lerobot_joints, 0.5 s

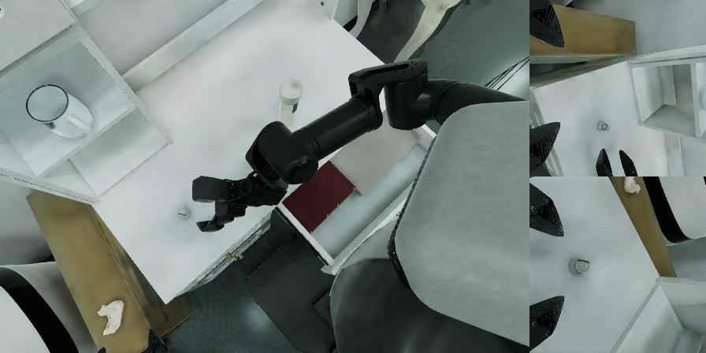R joints -54 -14 83 -97 -75 38 -37, 404 188 80, 44 54 -72, 78 -63 0, 76. L joints 33 7 60 -141 0 46 -76, 262 445 208, 74 -29 -60, -36 -93 1, 92. Camera 195 137 865, 19 -17 -97, -67 -75 0
{"right_j1.pos": -53.5, "right_j2.pos": -14.4, "right_j3.pos": 83.2, "right_j4.pos": -96.6, "right_j5.pos": -75.3, "right_j6.pos": 37.9, "right_j7.pos": -36.7, "right_grip.pos": 82, "left_j1.pos": 33.4, "left_j2.pos": 7.0, "left_j3.pos": 59.6, "left_j4.pos": -140.8, "left_j5.pos": -0.4, "left_j6.pos": 46.1, "left_j7.pos": -76.1, "left_grip.pos": 100}

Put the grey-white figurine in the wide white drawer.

{"right_j1.pos": -53.5, "right_j2.pos": -9.4, "right_j3.pos": 84.7, "right_j4.pos": -86.8, "right_j5.pos": -71.5, "right_j6.pos": 35.2, "right_j7.pos": -31.4, "right_grip.pos": 70, "left_j1.pos": 33.4, "left_j2.pos": 7.0, "left_j3.pos": 59.6, "left_j4.pos": -140.8, "left_j5.pos": -0.4, "left_j6.pos": 46.1, "left_j7.pos": -76.1, "left_grip.pos": 100}
